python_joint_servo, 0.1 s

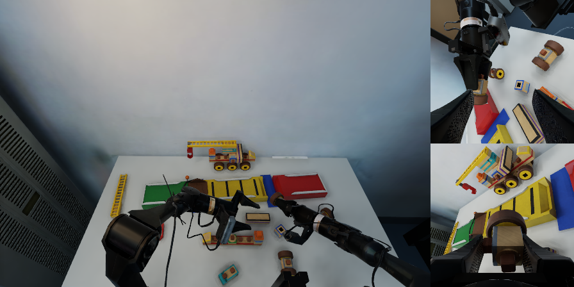R joints 7 69 -19 -61 -35 -85, 277 -144 163, 69 60 -41, 14 -66 -74, 42. L joints -25 96 -49 92 -63 2, 223 -28 180, -9 -93 -35, -57 33 -75, 72. Camera -112 80 872, 70 2 -72, 1 -100 -1
right.servo_j([0.128, 1.207, -0.326, -1.070, -0.606, -1.480])
right.gripper.move(0.042)
left.servo_j([-0.438, 1.673, -0.850, 1.605, -1.095, 0.032])
left.gripper.move(0.072)

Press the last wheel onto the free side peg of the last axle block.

right.servo_j([0.207, 1.132, -0.246, -1.192, -0.762, -1.587])
right.gripper.move(0.000)
left.servo_j([-0.434, 1.683, -0.834, 1.597, -1.108, 0.025])
left.gripper.move(0.074)
